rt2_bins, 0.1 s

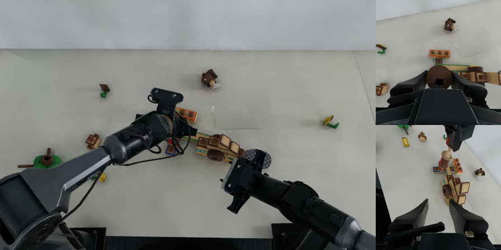R 180 -105 150, 45 47 -76, 85 -47 22, 45. L 323 54 160, 48 -12 -87, -25 -97 -1, 47. Camera 2 2 849, 42 1 -91, 1 -100 0

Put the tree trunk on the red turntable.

0 128 128 128 128 128 128 140 127 128 127 128 128 128 247
